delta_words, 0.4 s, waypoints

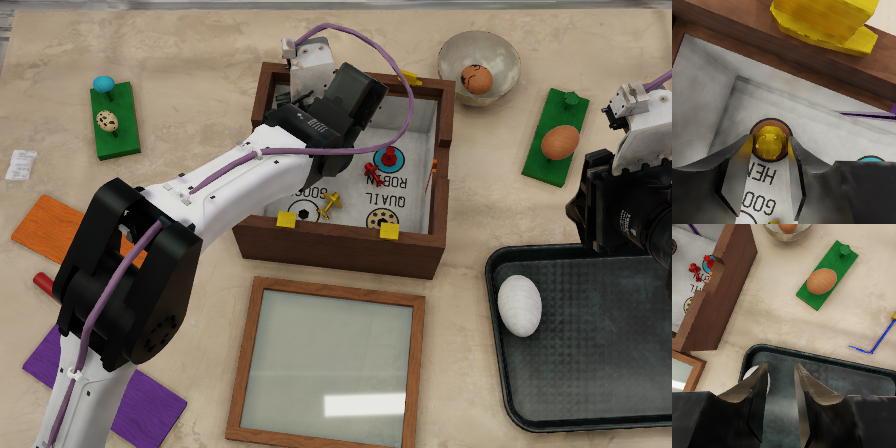R 272 654 307, -20 65 74, 97 0 26, 25. L -36 814 479, -17 71 69, 97 1 23, 34. Camera 855, 0 92 40, 100 0 0

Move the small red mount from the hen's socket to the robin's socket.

R right 0 tipaway 0 open 1 L right 1 up 22 tipaway 0 open 1
